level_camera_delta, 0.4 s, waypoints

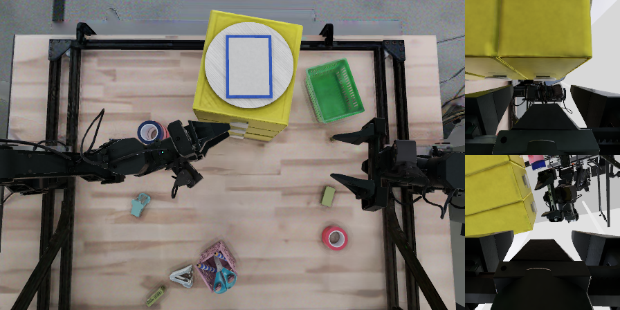R 224 515 39, -98 1 19, -19 -25 -95, 79. L -11 516 90, 94 1 34, 1 -100 1, 79. Camera 699, 2 100 8, 100 -2 0

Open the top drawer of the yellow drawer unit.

L523500509500500499476
